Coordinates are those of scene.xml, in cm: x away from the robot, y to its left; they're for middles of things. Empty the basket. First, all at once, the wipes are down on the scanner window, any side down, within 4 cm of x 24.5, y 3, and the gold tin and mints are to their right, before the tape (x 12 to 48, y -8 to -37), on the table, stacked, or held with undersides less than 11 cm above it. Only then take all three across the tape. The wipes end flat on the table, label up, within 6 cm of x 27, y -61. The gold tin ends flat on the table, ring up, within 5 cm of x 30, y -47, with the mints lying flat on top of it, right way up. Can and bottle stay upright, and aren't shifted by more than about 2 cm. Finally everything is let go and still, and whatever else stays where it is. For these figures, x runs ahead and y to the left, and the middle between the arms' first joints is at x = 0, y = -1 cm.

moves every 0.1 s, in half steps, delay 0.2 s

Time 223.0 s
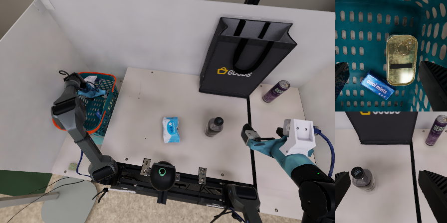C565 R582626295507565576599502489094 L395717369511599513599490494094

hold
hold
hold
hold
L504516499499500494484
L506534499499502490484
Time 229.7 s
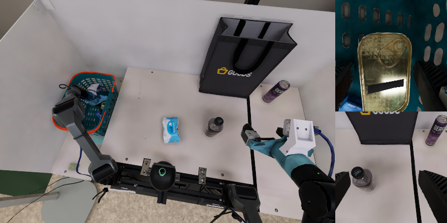C565 R582626295507565576599502489094 L400734369533593517594467496072

L500500498498500500460
L500500498498500500460
L500500498498500500460
hold
hold
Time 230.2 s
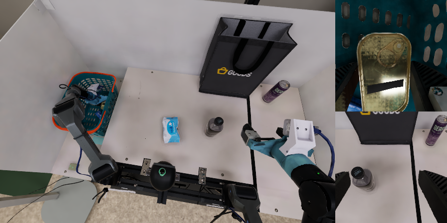C565 R582626295507565576599502489094 L400734369533593517594467496063

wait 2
L498476500
L498450500
L498410500
L499372504
L499344508508500501490
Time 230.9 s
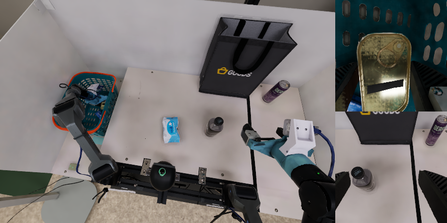C565 R582626295507565576599502489094 L400733368532593515595468498063

L499334508511498505490
L501334506517496508490
L501338504522492511490
L506340501526492513490
L513344494526492513490
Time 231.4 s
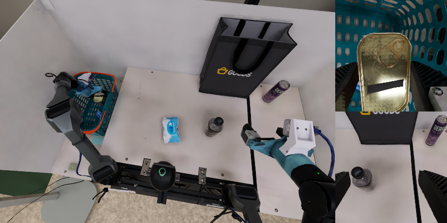C565 R582626295507565576599502489094 L399709370530594519595470498063

L545368476519498507490
L573388460511504505490
L588430450502508500490
L590460449498510498490
L584480450495512497490
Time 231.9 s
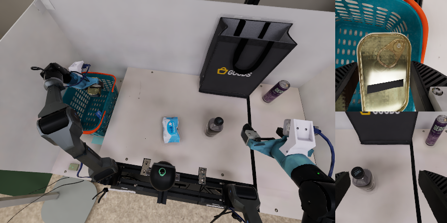C565 R582626295507565576599502489094 L405680367521592533598478498063

L556486466498508498490
L554484466500508498490
L560484464498508498490
L573484458497510496490
L555484470500508498490
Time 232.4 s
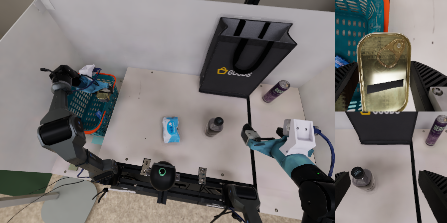C565 R582626295507565576599502489094 L420678358525593527597476493063

L556484468500508498490
L564486463498508498490
L575486456497510496490
L556486468499508496490
L554486468500508498490
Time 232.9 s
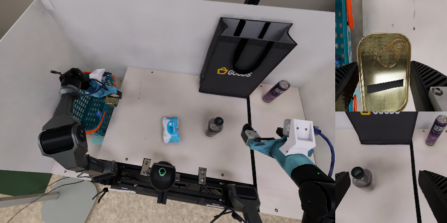C565 R582626295507565576599502489094 L433677350528594521596474488063

L562488463497508496490
L575488456497510496490
L556488466498506498490
L556488466498506498490
L562488463498508498490
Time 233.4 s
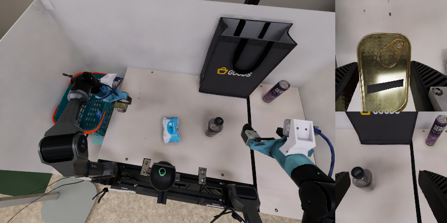C565 R582626295507565576599502489094 L446677343530594516595473483063

L573490456496510499490
L554490466498508498490
L554490466
L559490462502506500490
L573490456502506500490
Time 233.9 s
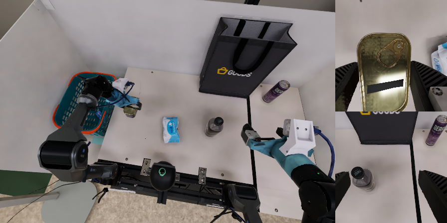C565 R582626295507565576599502489094 L458677336531594511594472479063

L553490473504504499490
L553490475506504499490
L559490472506504499490
L572490464506506499490
L553490473506504497490
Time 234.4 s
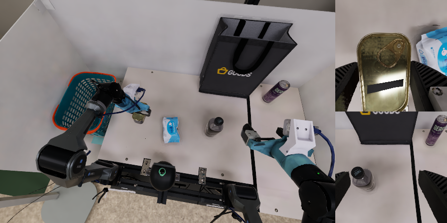C565 R582626295507565576599502489094 L471677328530595508593473475063

L553490475506502497490
L561490472506504499490
L572490466506504499490
L553490475506502497490
L555490476506502497490
